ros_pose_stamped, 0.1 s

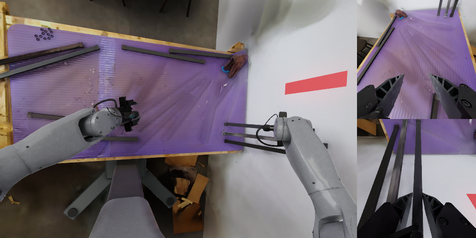R 274 -662 325, -1 -61 -79, 100 -3 1, 20. L 334 -37 156, 24 -59 -78, -97 -22 -13, 55. Camera 308 4 967, -1 -28 -96, 3 -96 28
right_pose: {position: {x: 0.2739, y: -0.6617, z: 0.3251}, orientation: {x: 0.679, y: 0.659, z: -0.230, w: 0.227}}
right_gripper: {position: 0.0198}
left_pose: {position: {x: 0.3343, y: -0.0368, z: 0.1561}, orientation: {x: 0.724, y: -0.603, z: 0.295, w: 0.159}}
left_gripper: {position: 0.0552}

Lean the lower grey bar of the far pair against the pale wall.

right_pose: {position: {x: 0.2739, y: -0.6618, z: 0.3252}, orientation: {x: 0.680, y: 0.659, z: -0.230, w: 0.227}}
right_gripper: {position: 0.0000}
left_pose: {position: {x: 0.3214, y: 0.0739, z: 0.0886}, orientation: {x: 0.705, y: -0.664, z: 0.219, w: 0.122}}
left_gripper: {position: 0.0561}
